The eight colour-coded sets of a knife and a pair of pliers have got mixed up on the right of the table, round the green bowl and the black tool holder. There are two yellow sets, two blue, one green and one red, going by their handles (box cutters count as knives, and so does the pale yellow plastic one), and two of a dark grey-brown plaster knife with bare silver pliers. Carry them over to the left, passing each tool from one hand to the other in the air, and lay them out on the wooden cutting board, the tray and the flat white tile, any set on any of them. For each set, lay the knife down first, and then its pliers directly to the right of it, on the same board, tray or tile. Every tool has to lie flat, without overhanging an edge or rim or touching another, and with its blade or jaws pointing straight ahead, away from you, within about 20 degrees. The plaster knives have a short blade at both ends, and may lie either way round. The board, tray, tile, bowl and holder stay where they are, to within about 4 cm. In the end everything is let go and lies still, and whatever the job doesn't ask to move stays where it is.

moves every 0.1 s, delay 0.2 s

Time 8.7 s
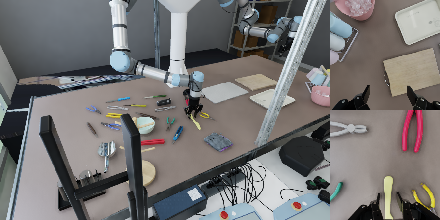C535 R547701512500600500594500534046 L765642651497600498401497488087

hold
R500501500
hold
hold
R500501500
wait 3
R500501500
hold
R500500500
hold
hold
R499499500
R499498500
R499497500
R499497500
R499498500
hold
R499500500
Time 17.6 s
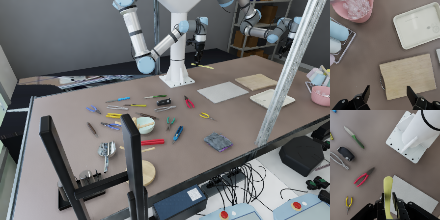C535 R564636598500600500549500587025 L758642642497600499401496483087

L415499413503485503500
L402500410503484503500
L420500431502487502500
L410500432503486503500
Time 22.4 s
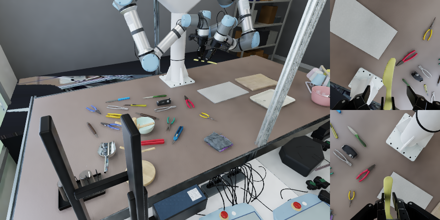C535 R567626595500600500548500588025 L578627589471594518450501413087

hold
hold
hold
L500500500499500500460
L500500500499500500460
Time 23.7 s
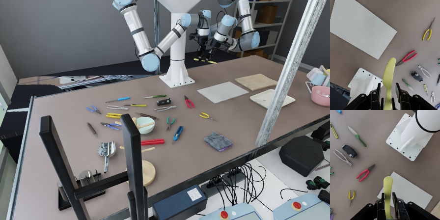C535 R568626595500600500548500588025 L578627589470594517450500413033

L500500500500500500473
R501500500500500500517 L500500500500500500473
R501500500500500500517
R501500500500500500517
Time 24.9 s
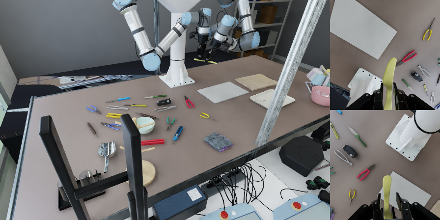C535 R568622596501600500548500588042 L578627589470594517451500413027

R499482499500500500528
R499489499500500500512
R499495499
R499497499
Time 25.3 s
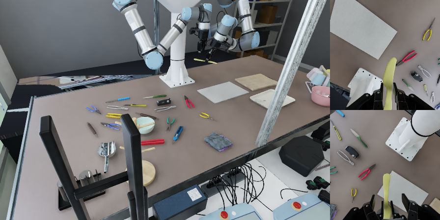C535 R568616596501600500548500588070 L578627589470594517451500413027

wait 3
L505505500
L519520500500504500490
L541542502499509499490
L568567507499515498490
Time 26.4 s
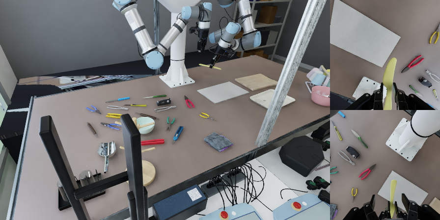C535 R568615595501600500548500588070 L592641591473594519442500419027

L596575531500518499490
L615584545500521499490
L596569539500518500490
L610574552501520500490
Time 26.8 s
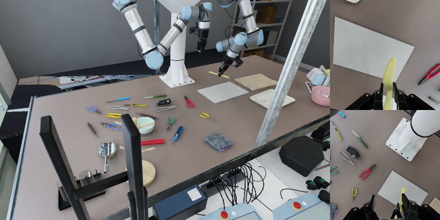C535 R568615595501600500548500588070 L613659596477595522430500428027

L581552541501515500490
L590555551501516501490
L593553557501517501490
L591550560501516501490
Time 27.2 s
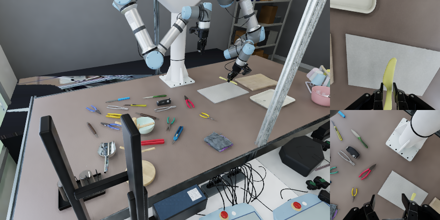C535 R568615595501600500548500588070 L637676606481595526420500440026

L576540552501514501490
L553527537501509501490
L533516523501506500490
L518508512
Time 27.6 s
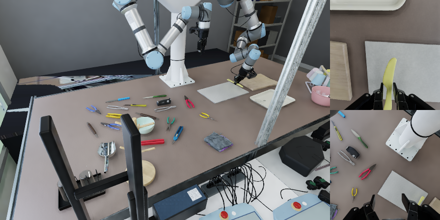C535 R568615595501600500548500588070 L657688619484594529413500451026

L509504506
L505502502
L503501501
L502500500
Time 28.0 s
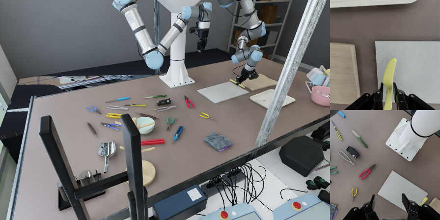C535 R568615595501600500548500588070 L663690623484594531411500455027

L502500500
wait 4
R503503498
R510512492
R520526482500501500500
R530544468
R538563451500503501500
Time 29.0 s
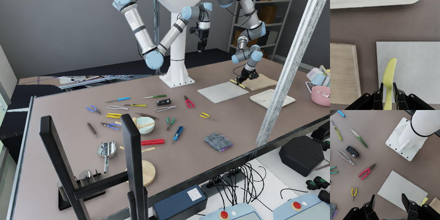C535 R569616595501600500548499588070 L664691623485594531411500455026

R542581434500503501500
R540598418500504501500
R529580431500503501500
R522590420500503501500
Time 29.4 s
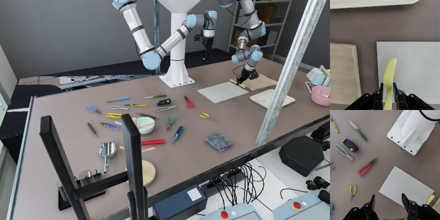C535 R577629585500600500549500587070 L664691623485594531411500455026

R512598408500503500500
R507579424
R498589412500503500500
R487594404500503500500
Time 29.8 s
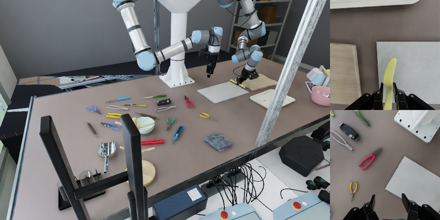C535 R584651567500600500551500586070 L664691623485594531411500455026

R486575422
R476579415500503500500
R469577415500503500500
R463576415500503500500
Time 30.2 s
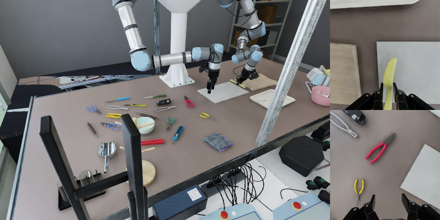C535 R583671547500600500553500585070 L664691623485594531411500455026

R461568422
R467552439
R476534458
R484520475
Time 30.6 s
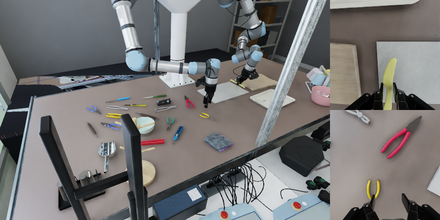C535 R575689528500600500555500584070 L664691623485594531411500455026

R491510486
R494505492
R496502495
R497501496
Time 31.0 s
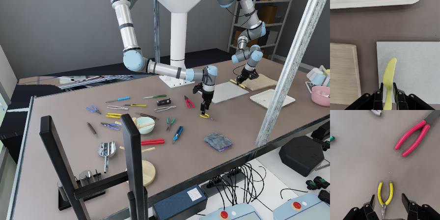C535 R571695521500600500555500584070 L664691623485594531411500455026

R498501497
R498500497
R498500497
R498500497 L499503501
R498500497 L499505502
R498500497 L499507503
R499500498 L499508504
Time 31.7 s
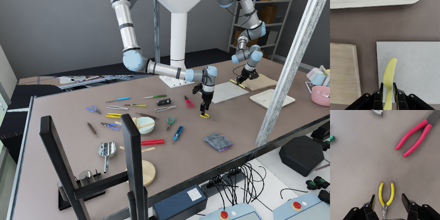C535 R570696520500600500555500583070 L664691623485594531411500455026

R499500498 L500508504
L500508504
L500507503
L500506503
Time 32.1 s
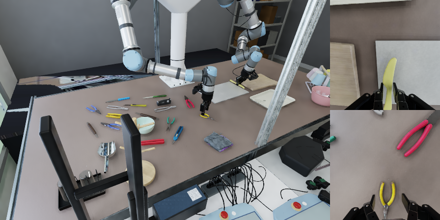C535 R570696519500600500555500583070 L663692624485594531411500455026

L500506502
L500505502500499500490
L500505502
L501504502
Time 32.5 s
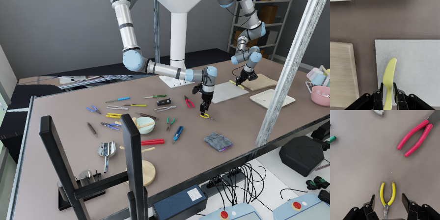C535 R570696519500600500555500583070 L663694625485594531411500455026

L501504502
L501504501
L501504501
L500505501
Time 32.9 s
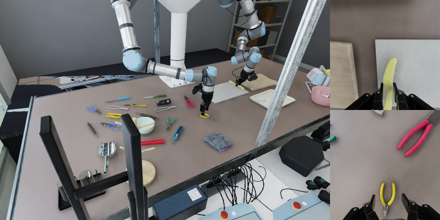C535 R570696519500600500555500583070 L663695625484594530411500454026

L500505501
L500504501
L501504500
L501504500
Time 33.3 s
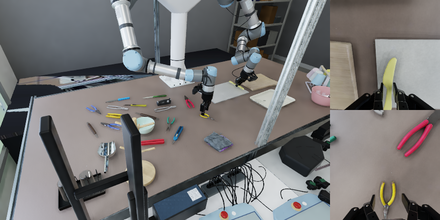C535 R570696519500600500555500583070 L663696625484594531411500454026

L501504500
L500503500
L500502500
hold
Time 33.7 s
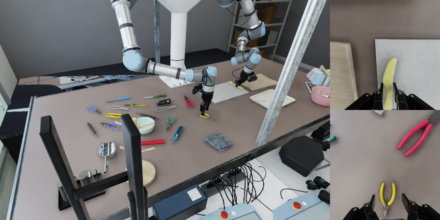C535 R570696519500600500555500583070 L663696625484594531411500454026

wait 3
L501501500
hold
hold
L500501500
hold
hold
L500501500
hold
L500501499
hold
L500501500
hold
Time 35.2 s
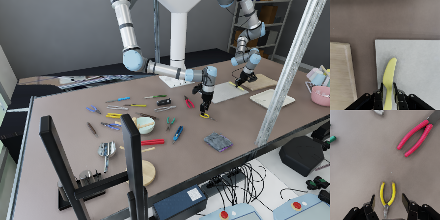C535 R570696519500600500555500583070 L663698625484594531411500454026

hold
L500501500
hold
hold
hold
L500501500
hold
hold
L499501500
hold
hold
L500501500
hold
hold
hold
L500501500
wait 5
L500499500
L500498501
L500497501
L501496501
L500496501
L500497501
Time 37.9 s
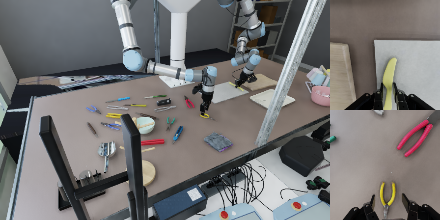C535 R570696519500600500555500583070 L663699625484594531411500454026

L501497500
L501498500
L501498500
R500506500
R500512499
R500514499
R500515499
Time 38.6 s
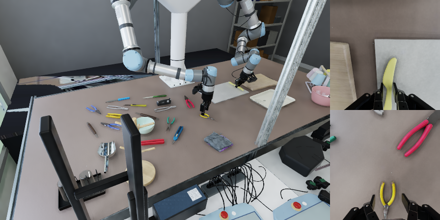C535 R570696519500600500555500583070 L663698625484594531411500454026

R500514499
R500511499
R500509499
R500506499500501500460 L500500500500500500514
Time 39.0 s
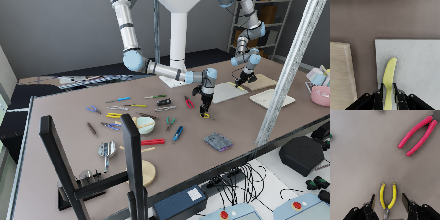C535 R570699519500600500555500583070 L663698625484594531411500454026

R500504500500501500460 L500500500500500500510
R500503500500501500460 L500500500500500500510
L500501500500500500510
R500501500499500500460 L500501500500500500509
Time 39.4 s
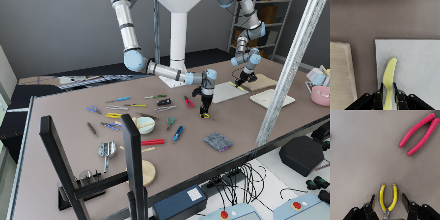C535 R570701519500600501556500583062 L663697625484594531411500454027

R500501500499500500460
R500498500500500500460 L500498500
R499495500500500500460 L500495500
R499484500 L500484500
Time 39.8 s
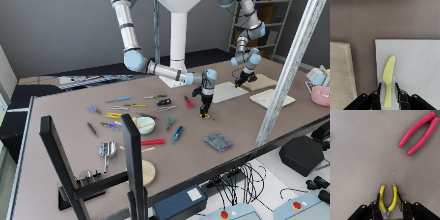C535 R570701519500600500556500583046 L663697625484594531411500454036

R499474499 L500473500
R497460503 L494459498
R496449508 L489449495
R496458508 L490458496
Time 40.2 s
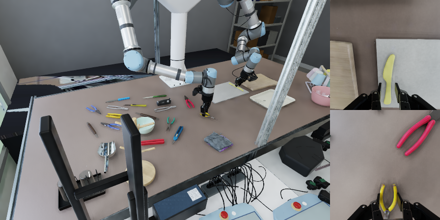C535 R571698520500600500555500583046 L663694625484594531411500454036

R496469506 L492469496
R497482502 L495482497
R497491500 L497490498
R498496498 L498495499
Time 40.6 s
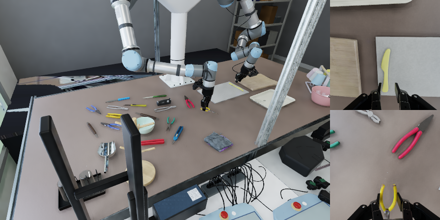C535 R570688522500600500555500583046 L661684625484594531411500454036

R498498498 L499498499
R498499497 L499499500
R498499497
R498500497
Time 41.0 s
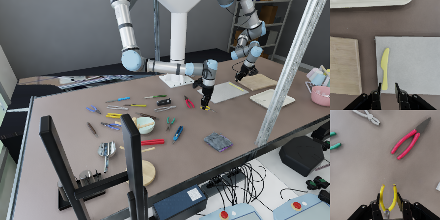C535 R570686522500600500555500583046 L661683624484594531411500454036

R500497505
R505489524500500501490
R511477554499499501490
R515463588499498501490
R515446619499497501490
R512453601500497501490
R504442614500496501490
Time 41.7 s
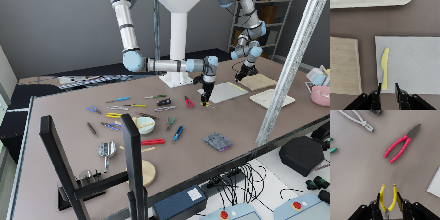C535 R572682533500600500555500583046 L661683624484594531411500454036

R493434622500496500490
R491445598500497500490
R481437604500497499490
R471434601
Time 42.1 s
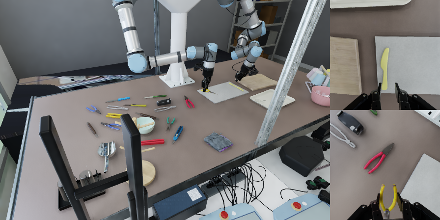C535 R574668561499600500553501585046 L661683624484594531411500454036

R464432598500497499490
R461436586
R466450565
R476466542
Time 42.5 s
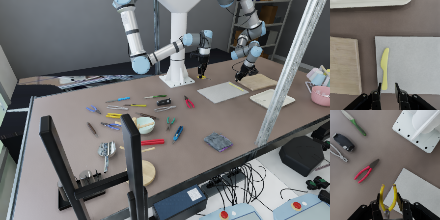C535 R569653585499600500551500586046 L661683624484594531411500454036

R485480524
R492490513
R496495506
R499498503
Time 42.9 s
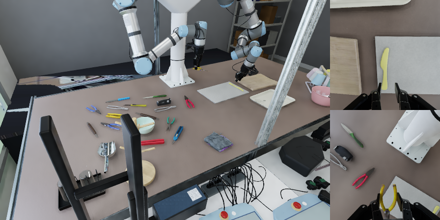C535 R563643597500600500550500587046 L660683624484594531411500454036

R500499502
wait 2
L494497495500499500500
L479490483499496500500
L455479466499491499500
L427464448499486499500
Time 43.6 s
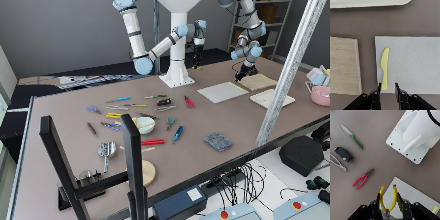C535 R562642599500600500549500587046 L660683624484594530411500454036

L399448433498480499500
L414455444499483499500
L398442440499480499500
L385429440499478500500
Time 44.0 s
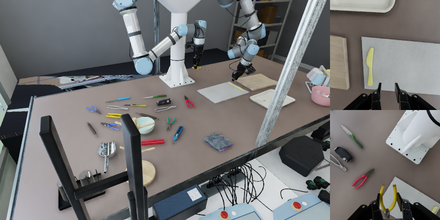C535 R562642599500600500549500587046 L645676613482594528416500445036

L405440453499482500500
L392426454500479500500
L421444469500485500500
L409432469500482501500
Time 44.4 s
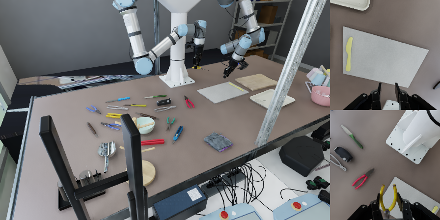C535 R562642599500600500549500587046 L621661600479595524427500432036

L403423472501480502500
L422436479501484502500
L421433482501484502500
L430438487501485502500
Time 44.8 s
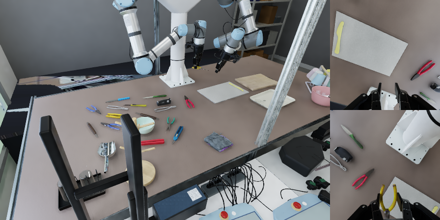C535 R562642599500600500549500587046 L599646592475595520438500422036

L443448491501488501500
L459462495501491501500
L475476498501495501500
L486487499
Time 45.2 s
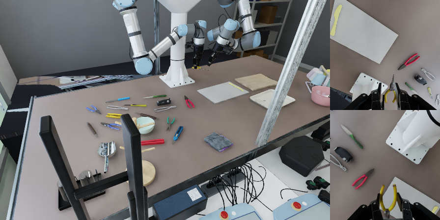C535 R562642599500600500549500587046 L582631588471594518448500415036

L493493500
L496496500
L498498500
L498499500
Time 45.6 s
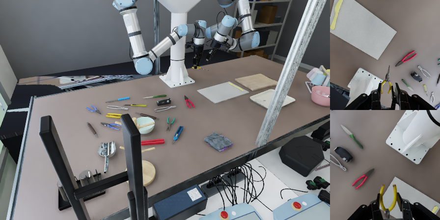C535 R562642599500600500549500587046 L578627588470594517451500413036

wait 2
R504489497
R507478494501499500490
R511467492
R514459491
R514458492
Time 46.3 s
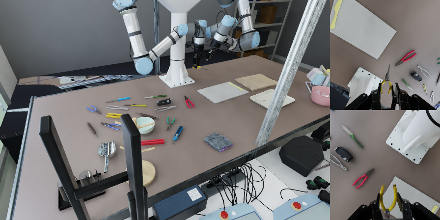C535 R563640598500600500549500587046 L577627588470594517451500413036

R514459492
R511467494
R508475496
R505484498
